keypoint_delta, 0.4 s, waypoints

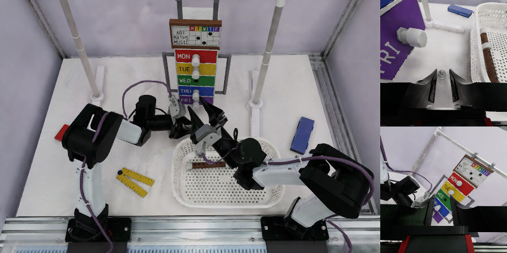R 3 655 457, -64 -40 66, 72 -61 33, 40. L -16 896 532, 95 25 20, 20 0 -98, 31. Camera 944, -2 86 51, 100 2 0

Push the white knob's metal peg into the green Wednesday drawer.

R500500500497503499503498502 L500500502501504501496504509
